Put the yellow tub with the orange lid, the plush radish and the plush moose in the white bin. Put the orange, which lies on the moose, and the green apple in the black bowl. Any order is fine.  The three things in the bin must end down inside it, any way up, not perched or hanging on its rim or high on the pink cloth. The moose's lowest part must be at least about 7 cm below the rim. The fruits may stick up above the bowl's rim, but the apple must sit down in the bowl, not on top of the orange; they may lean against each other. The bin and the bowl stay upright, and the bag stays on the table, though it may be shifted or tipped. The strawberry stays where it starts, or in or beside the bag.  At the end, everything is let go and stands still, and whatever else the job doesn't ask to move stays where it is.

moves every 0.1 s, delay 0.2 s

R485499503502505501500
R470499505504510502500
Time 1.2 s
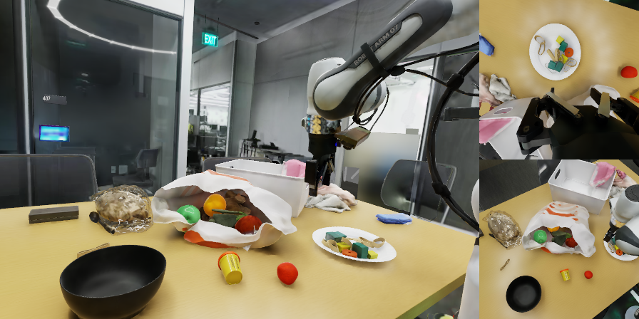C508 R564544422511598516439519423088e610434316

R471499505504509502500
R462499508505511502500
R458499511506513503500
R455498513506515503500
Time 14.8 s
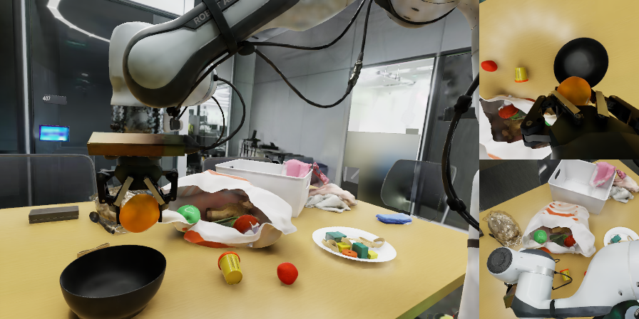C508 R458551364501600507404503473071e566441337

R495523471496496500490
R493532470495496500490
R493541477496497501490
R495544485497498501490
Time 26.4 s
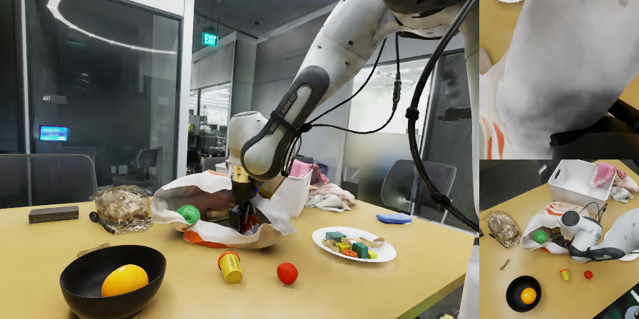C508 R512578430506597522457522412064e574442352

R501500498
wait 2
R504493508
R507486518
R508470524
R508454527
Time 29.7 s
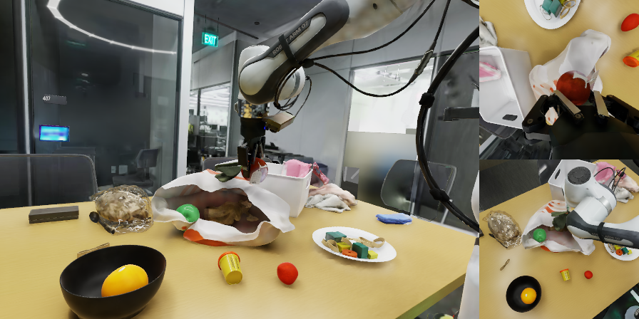C508 R516536438506598521453521414063e586435339

R515498538499528506490
R515498538499529505490
R515498538499529505490
R515498538498530505490
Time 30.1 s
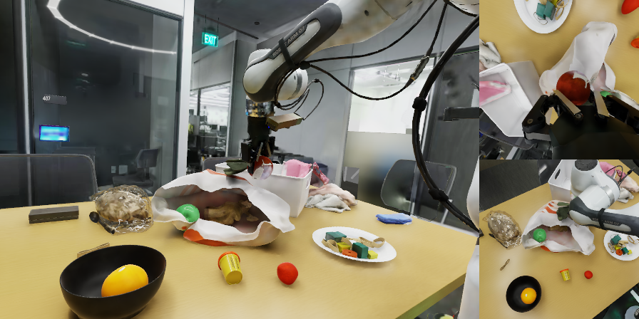C508 R521535448505598518432517429063e585437343

R515498539498530504490
R516498540498530504490
R515498541499529504490
R515498542499529503490
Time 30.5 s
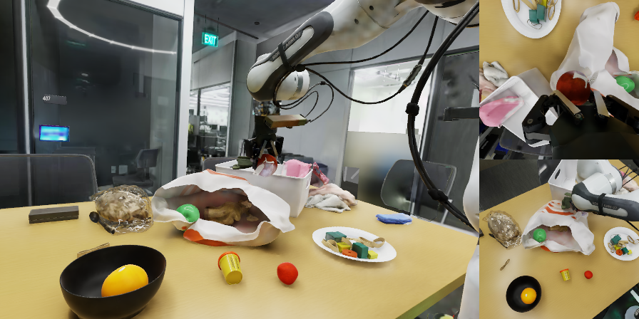C508 R527534459504599514414511450063e583439350

R516498542498530503490
R516498543498530503490
R517498544498530502490
R517499545498530502490
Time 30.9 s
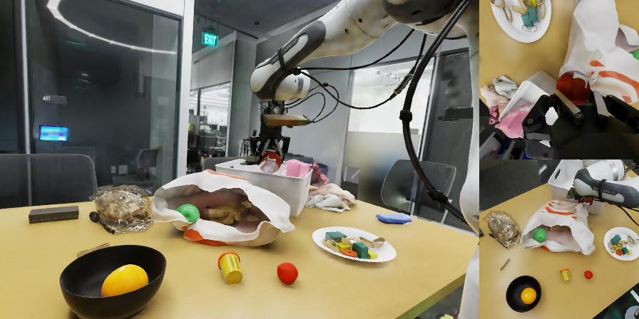C508 R532534470504599511403506475063e581442357

R517499545498530502490
R517499546499530501490
R517499547499530501490
R517501548499529501490
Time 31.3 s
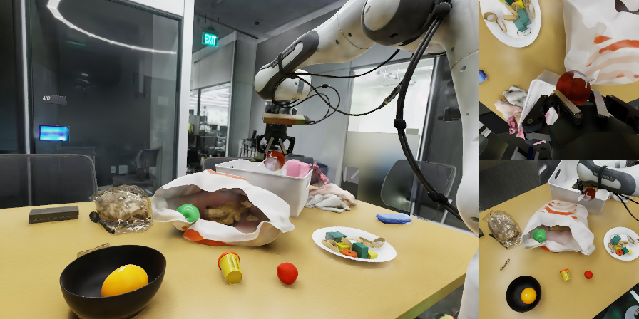C508 R538533481503600508400502503063e579448366

R517504549498529500490
R516515546498527500490
R514526543499525499490
R511530537499521499490
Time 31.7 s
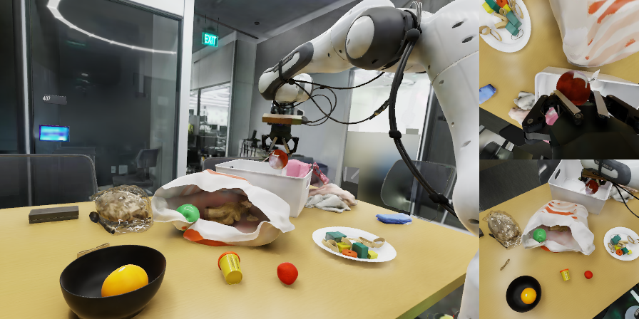C508 R544534493502600504405500530063e578456375

R507537528500516498490
R503540520500511498490
R501543514501508498490
R500532512502506498490
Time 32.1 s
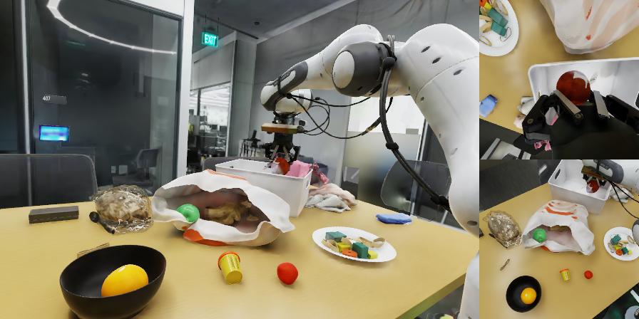C508 R548544502501600501411501546063e577466385

R500533510503505498490
R500535509503504499490
R500538508504504499490
R501535506503503499490
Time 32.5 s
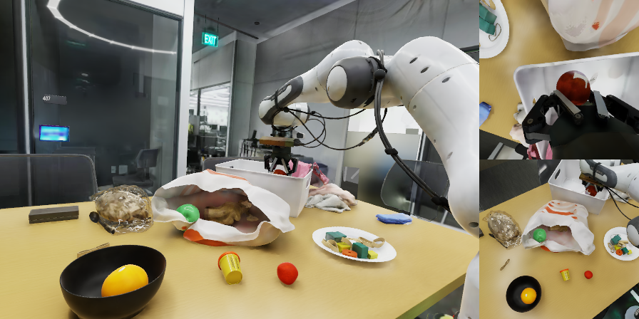C508 R549556503502600499413502549063e575472388

R502531504503503498490
R502525503503503499490
R501520503503503499490
R501516503503503499490
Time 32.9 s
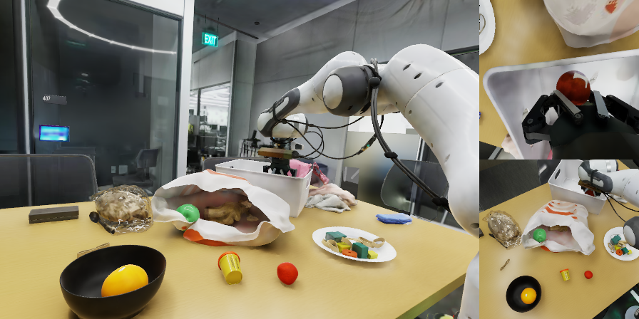C508 R549567504502600500413502550063e575475390

R501513503503503499490
R500511503503503499490
R500510503503502499490
R500510502503502499490
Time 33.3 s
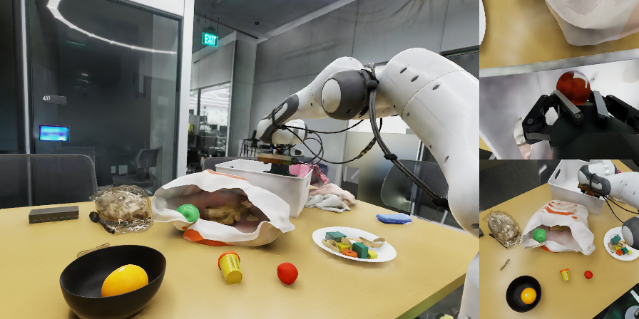C508 R549572505502600500413502550063e574477391

R500510502503502499490
R500507502503502499490
R500505502503502499490
R500503502503502499525
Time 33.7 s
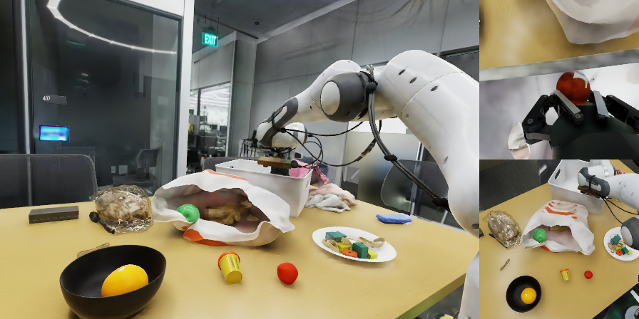C508 R549575505502600500414502550063e574478392

R500501502503502499525
R499501502503502499525
R499500502503502499518
R499501502503502499509
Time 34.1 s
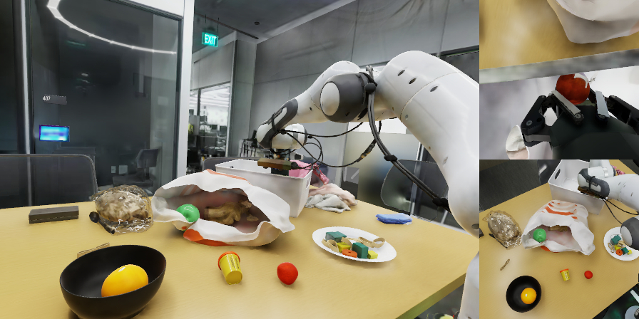C508 R549576505502600500414502550074e574478392

R500501500502502499500
hold
R501498498
R501497498
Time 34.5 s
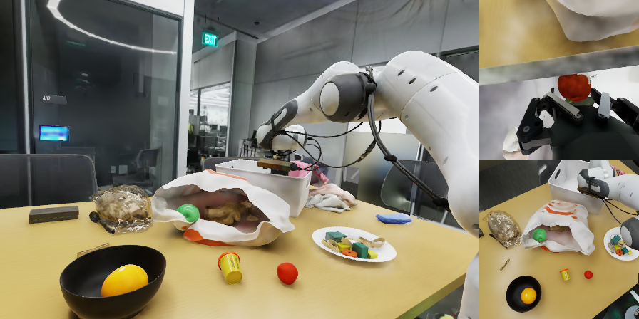C508 R549577506502600502414501551088e574478392

R502496499
R502496499
R502497499
R502499498
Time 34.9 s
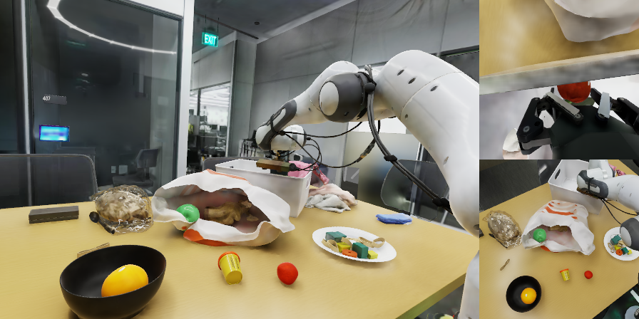C508 R548577506503600503415501552088e573478391

R501500498
hold
hold
hold
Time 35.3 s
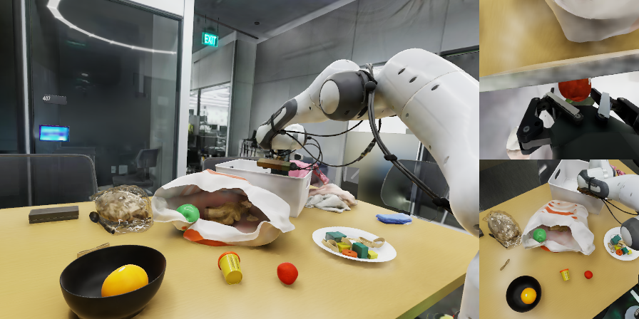C508 R549576505503600502415501552088e573477391

hold
R498482499
R497463498
R495441495
R495425492
R493417489
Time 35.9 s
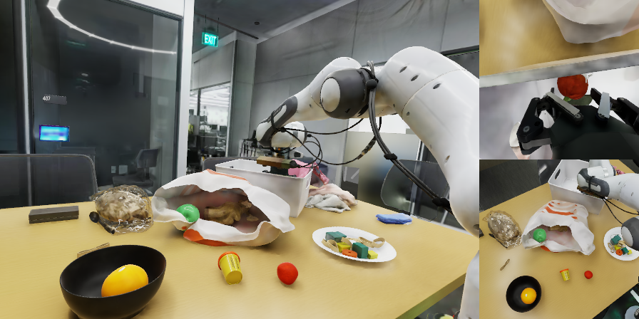C508 R548572505502600503415500552088e574475390

R491416488
R480429478500499498500
R469443470501497497500
R464468464501496497500
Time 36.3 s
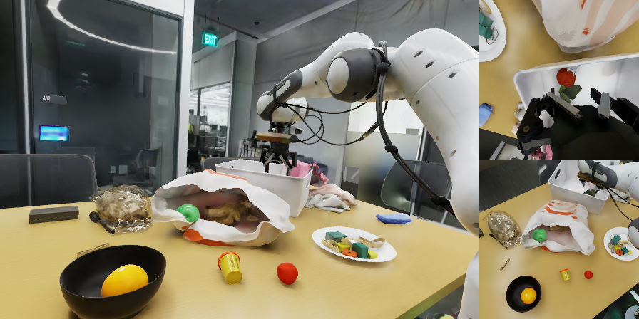C508 R545547502501600504414499551088e574467384

R463487461501496497500
R467499460501496497500
R478504471502497498500
R479504473502497499500
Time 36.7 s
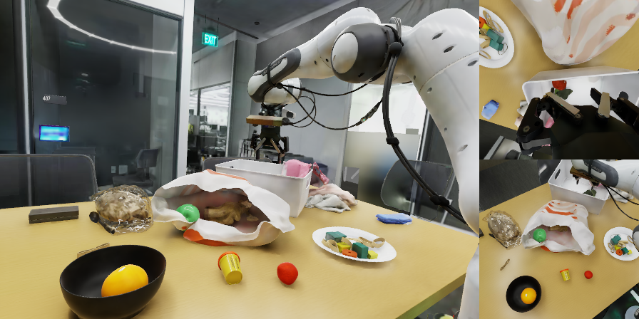C508 R533535493503600506412500547088e572459377

R477503473503497499500
R472503471503496499500
R475501475503497499500
R473501474503497499500
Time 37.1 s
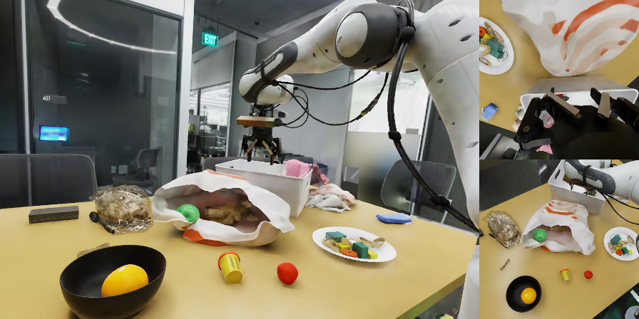C508 R525537484504600507410500544088e571455371

R472501473504497499500
R469501471504496500500
R474501476504497500500
R473501476503497500500
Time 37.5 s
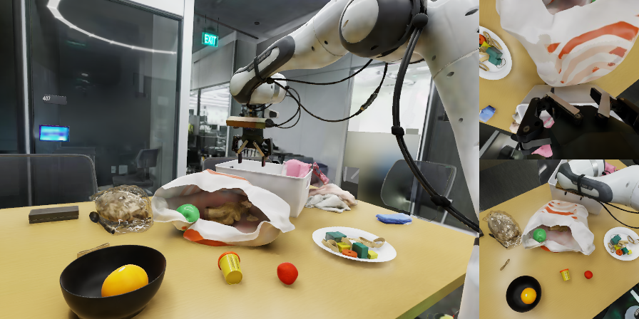C508 R516538476505599509409500540088e569451366

R472501475504497499500
R469501473504496499500
R474501478504497499500
R472502477503497500500
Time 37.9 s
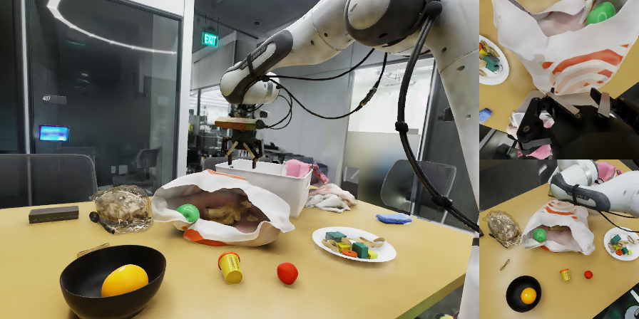C508 R507538467505599512407500537088e569449361

R472503477503497500500
R468503475504497500500
R474502481504497500500
R472503479503498499500
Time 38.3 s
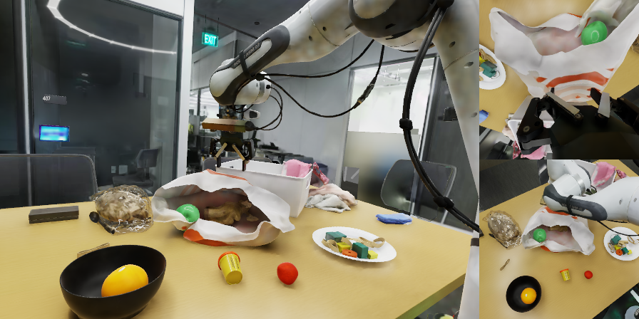C508 R498540459505599514406500533088e567448358

R471505478503498499500
R467506476503497500500
R472505482503498500500
R471506481503498500500
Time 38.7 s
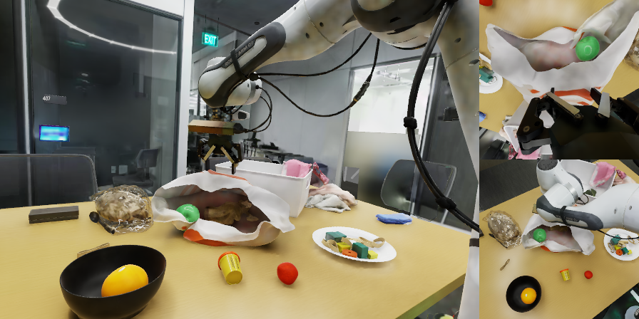C508 R490541451505599516405500530088e566447355

R470507481504498500500
R466508478504498500500
R470508483503498500500
R470515485503498500500
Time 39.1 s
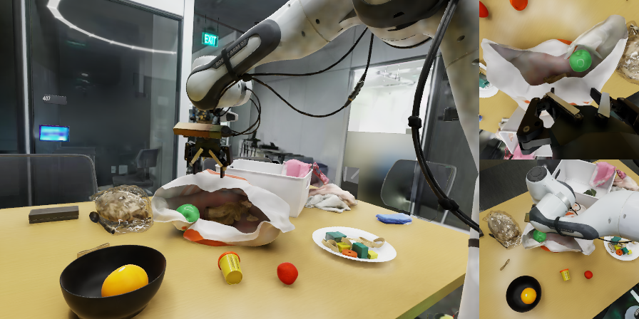C508 R481543442505598518404500527088e564447353

R470522489503498500500
R470527491503499499500
R473526493
R479526500
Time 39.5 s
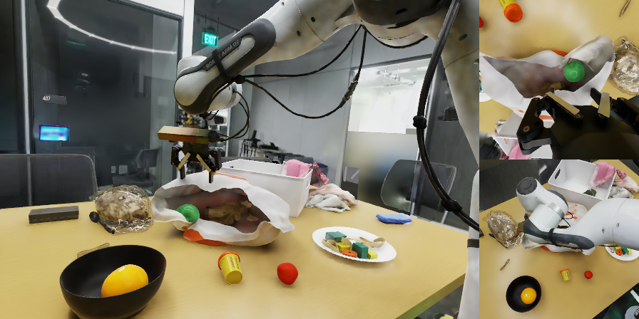C508 R474547435505598520403500524088e561448351

R485524507
R489521512
R491519513502500501500
R491516513
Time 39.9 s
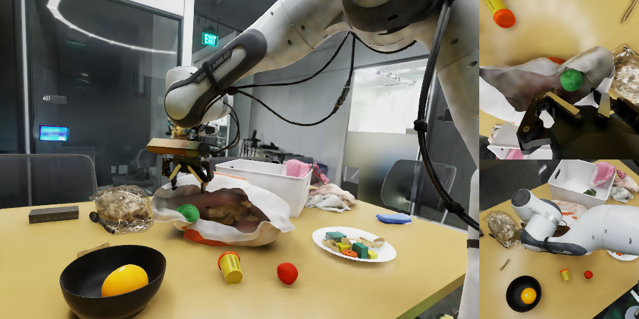C508 R470554431506598520403501524088e557450352

R492515513
R494513512
R494513512
R494513512
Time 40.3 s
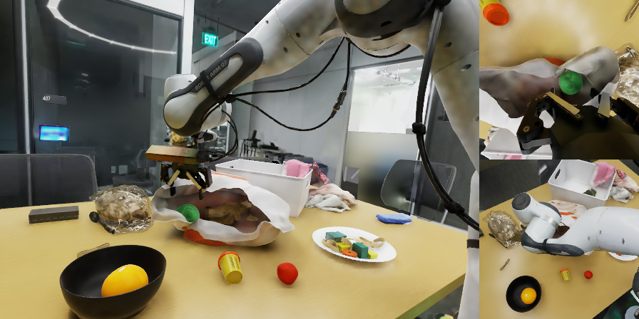C508 R469558432506598521403501523088e556452353

R494511512
R495509512
R495506512
R495504511
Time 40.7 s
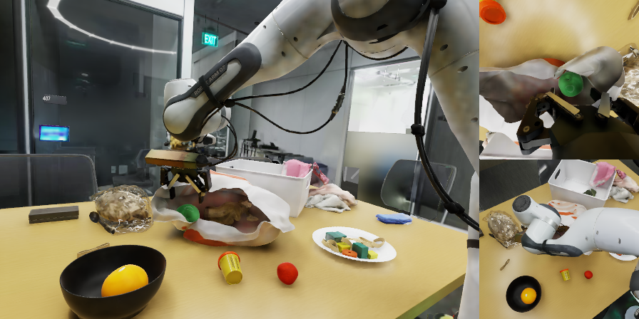C508 R468561432506598521403501523088e555453353

R495503511
R495503511
R495503510
R495503508
